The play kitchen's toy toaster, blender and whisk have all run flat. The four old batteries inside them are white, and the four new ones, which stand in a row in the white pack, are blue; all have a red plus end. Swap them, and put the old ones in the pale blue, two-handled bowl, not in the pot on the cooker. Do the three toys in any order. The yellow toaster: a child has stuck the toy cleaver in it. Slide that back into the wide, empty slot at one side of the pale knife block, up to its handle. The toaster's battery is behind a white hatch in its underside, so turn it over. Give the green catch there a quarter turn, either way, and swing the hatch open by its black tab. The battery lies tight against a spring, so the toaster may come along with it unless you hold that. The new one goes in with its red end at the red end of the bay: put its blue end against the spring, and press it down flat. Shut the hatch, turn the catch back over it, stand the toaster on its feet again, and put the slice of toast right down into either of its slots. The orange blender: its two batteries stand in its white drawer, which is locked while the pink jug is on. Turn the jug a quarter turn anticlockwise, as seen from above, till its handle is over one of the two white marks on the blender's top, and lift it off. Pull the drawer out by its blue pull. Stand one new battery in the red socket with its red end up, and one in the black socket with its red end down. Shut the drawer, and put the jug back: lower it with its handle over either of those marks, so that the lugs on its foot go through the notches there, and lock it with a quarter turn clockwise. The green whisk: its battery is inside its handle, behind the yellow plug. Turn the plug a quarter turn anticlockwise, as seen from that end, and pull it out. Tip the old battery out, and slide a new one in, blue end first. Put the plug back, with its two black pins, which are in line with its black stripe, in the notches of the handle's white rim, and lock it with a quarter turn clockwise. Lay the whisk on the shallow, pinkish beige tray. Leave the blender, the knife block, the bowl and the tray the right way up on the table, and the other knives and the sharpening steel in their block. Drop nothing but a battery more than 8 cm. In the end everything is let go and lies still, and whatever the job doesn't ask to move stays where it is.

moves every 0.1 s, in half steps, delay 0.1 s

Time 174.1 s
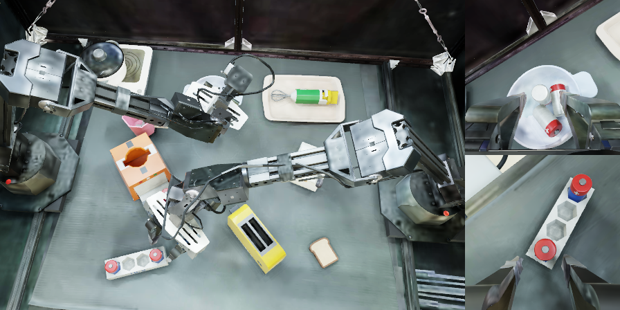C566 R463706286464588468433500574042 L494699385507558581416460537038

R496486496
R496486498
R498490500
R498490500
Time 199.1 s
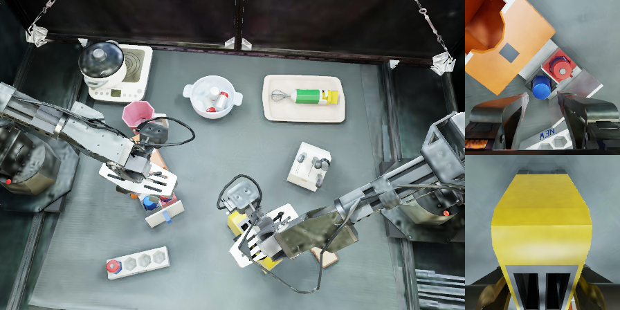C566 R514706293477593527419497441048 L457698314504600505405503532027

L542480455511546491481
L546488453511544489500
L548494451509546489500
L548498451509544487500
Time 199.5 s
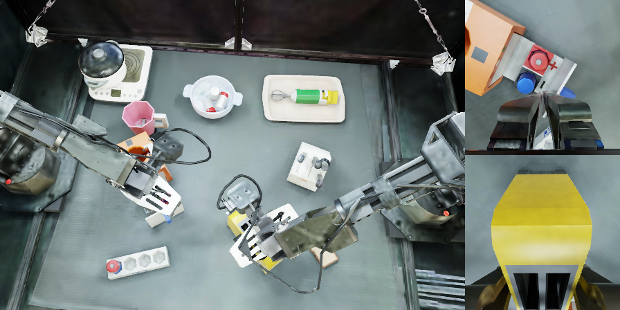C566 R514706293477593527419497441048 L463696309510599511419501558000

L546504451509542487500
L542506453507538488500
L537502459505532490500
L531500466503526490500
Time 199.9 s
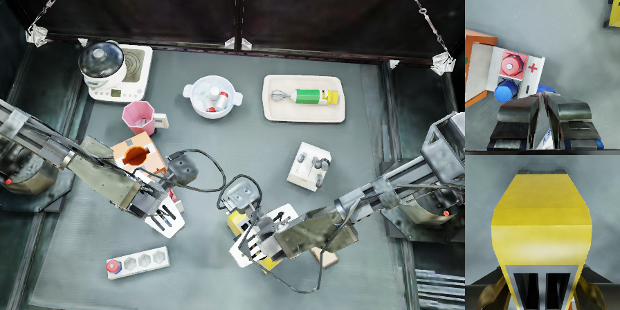C566 R514706293477593527419497441048 L468699304516598514433500574000

L527500468501520490500
L524498470501518492500
L522498470501516492500
L522496470501516492500
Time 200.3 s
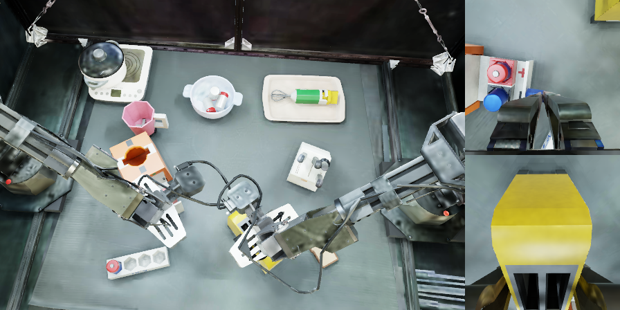C566 R514706293477593527419497441048 L470701302518597515439499579000

L522498470501516492500
L522500472500516494500
L518496473498512494500
L512494477496506496500
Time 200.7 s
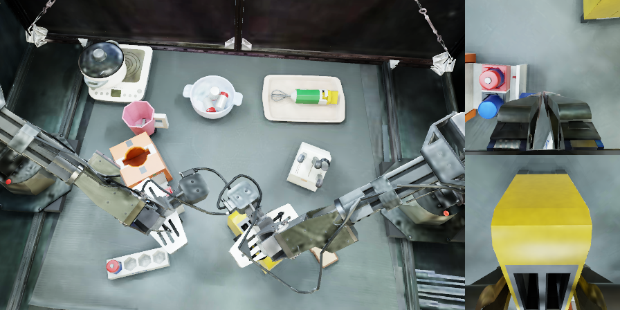C566 R514706293477593527419497441048 L472702301521596516445498583000

L508494479496504496500
L507490481496504496500
L509490481496504496500
L509490481496504496500
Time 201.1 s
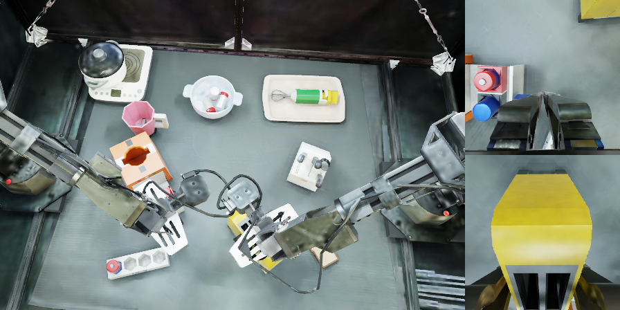C566 R514706293477593527419497441048 L472703300521596515446499584000

L507490485
L505492488
L504494494
L504496498
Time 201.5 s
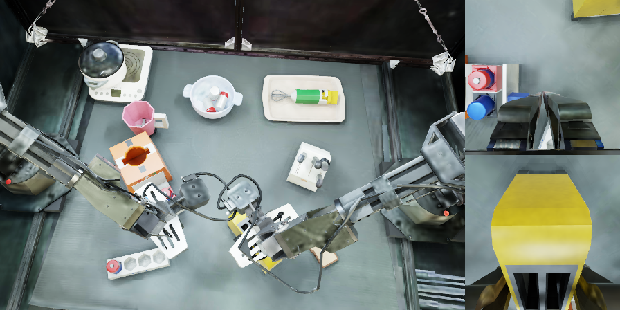C566 R514706293477593527419497441048 L473702298523596514447500585000

hold
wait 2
L491518507500504498500
L481536517500508498500
L465534541500506500500
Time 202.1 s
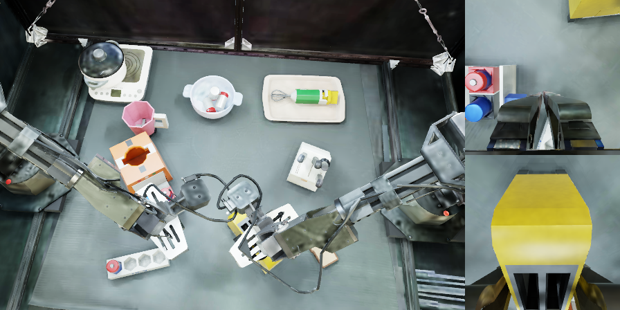C566 R514706293477593527419497441048 L473703298524596513448502585000

L457518561
L461506569
L463506567
L467508560
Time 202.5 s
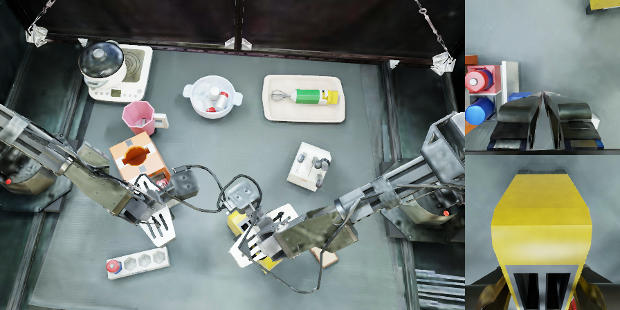C566 R514706293477593527419497441048 L467705306526596511451503587000

L477510540
L479510537
L479510535
L479508535
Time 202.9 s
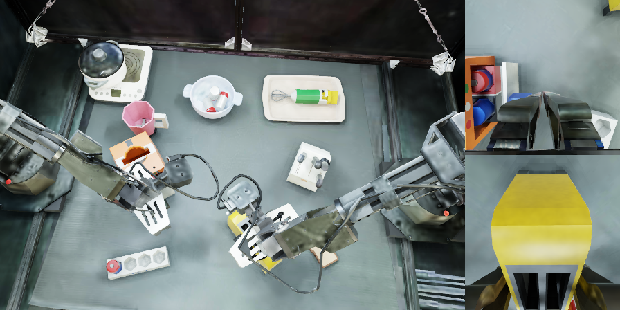C566 R514706293477593527419497441048 L465705310526596511451503587000

L479508533
L482508531
L482510529
L480510529
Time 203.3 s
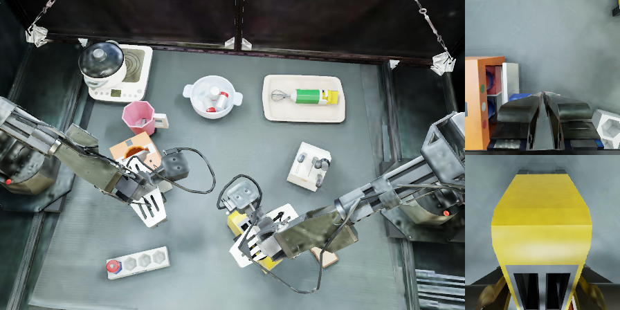C566 R514706293477593527419497441048 L463705314526596511451503587000

L482510527
L484510521
L487510517
L489510513
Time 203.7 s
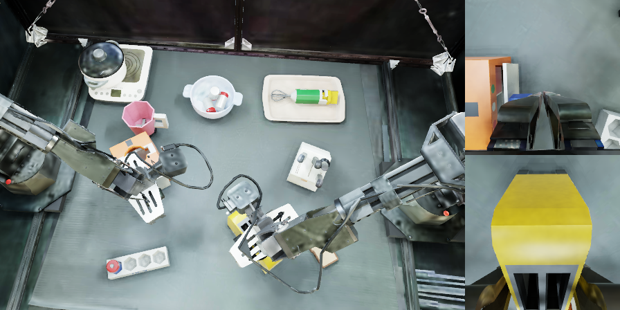C566 R514706293477593527419497441048 L462705316526596512451503587000

L489510513
L489510513
L489510513
L491510511
L493506508
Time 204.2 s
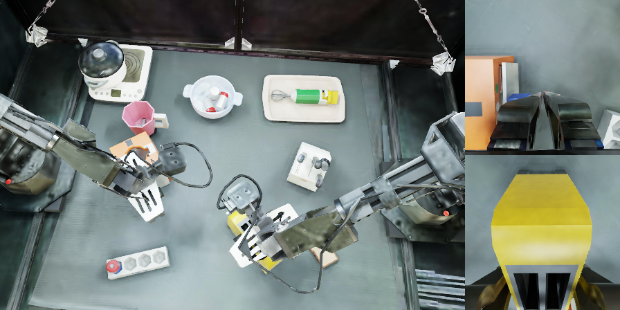C566 R514706293477593527419497441048 L461706317525596512450502587000

L496504504
L498504502
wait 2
L511474483500504502500
L525444462500508502500
L531422494501516512536
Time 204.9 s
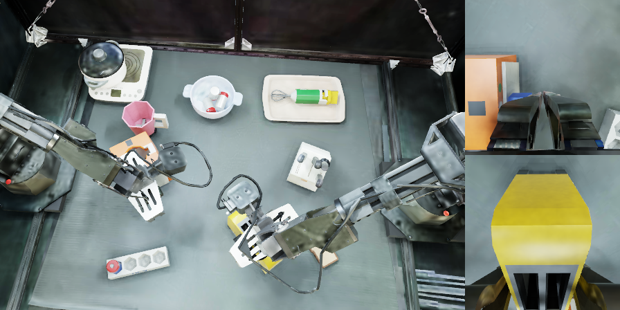C566 R514706293477593527419497441048 L462703317523597513451500587000

L532414532500524520536
L525428564498520522526
L518444574496516520507
L513454569496516520500
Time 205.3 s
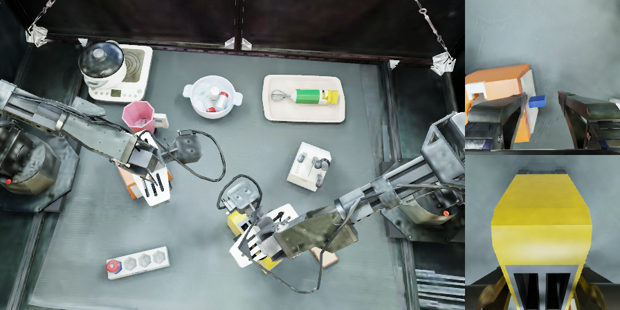C566 R514706293477593527419497441048 L464693324511599512464493593036

L511468541497510512500
L513474545495512510500
L514474555495516512500
L517470571493518514500
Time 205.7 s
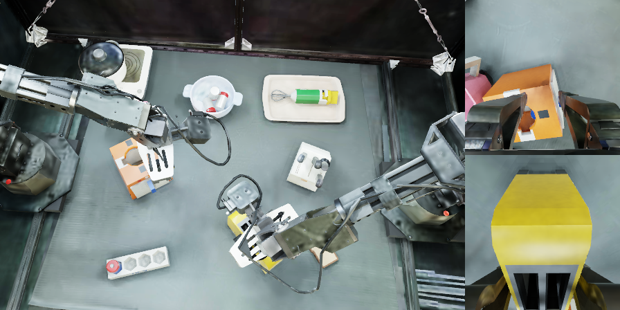C566 R514706293477593527419497441048 L464689336500600510477491597036

L516474553495510508500
L512478553493512508500
L512480559493518510500
L512478575491520511500
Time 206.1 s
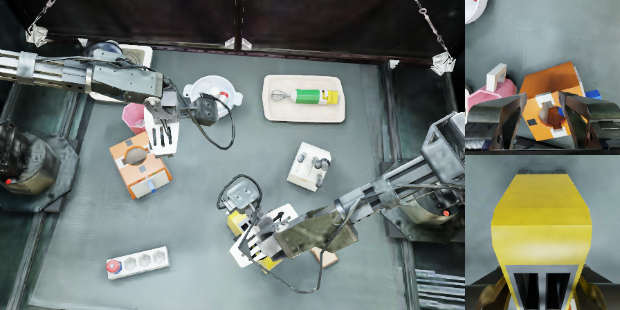C566 R514706293477593527419497441048 L464687346493599507486492599036

L512480555494512506500
L510488551493514508500
L508494549491518509500
L508496553489518509500
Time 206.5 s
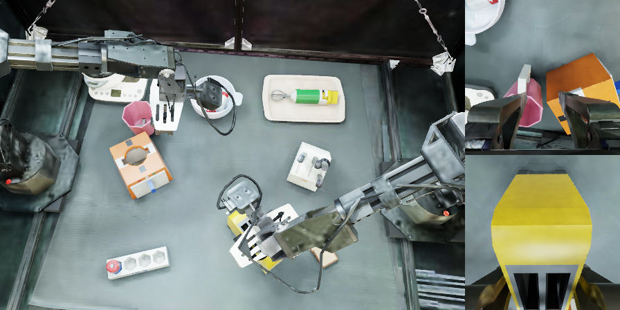C566 R514706293477593527419497441048 L464686358483599504500496600036

L509492539494510504500
L509504517496506500500
L510512503
L508518499
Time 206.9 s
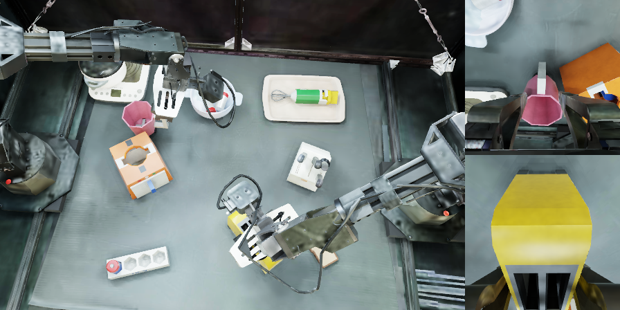C566 R514706293477593527419497441048 L463688364480598501504499600036

L504516498498502498500
L502514498
L502514498
L502514498
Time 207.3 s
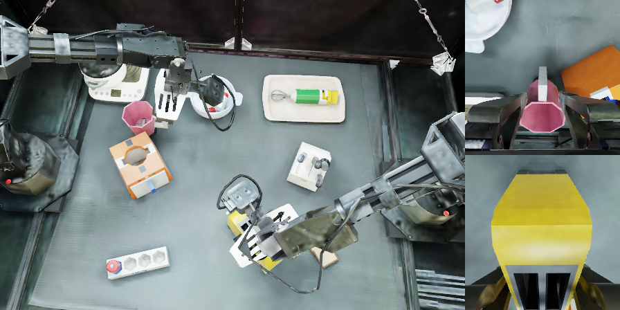C566 R514706293477593527419497441048 L463691364480598501505500600036

L502512498498502498500
L502510498
L504504496
L504500494
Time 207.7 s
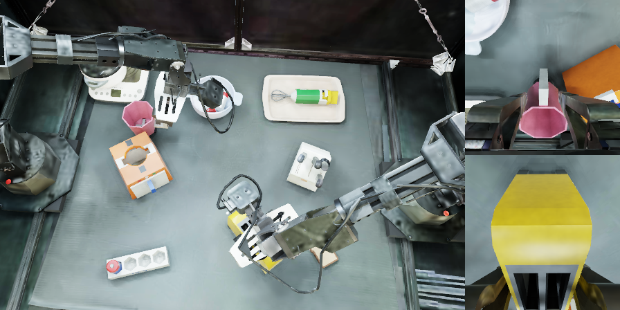C566 R514706293477593527419497441048 L463694365479598501506500600036

L506496496
L506496496
L506494496
L506494496
L504496496
L504496498
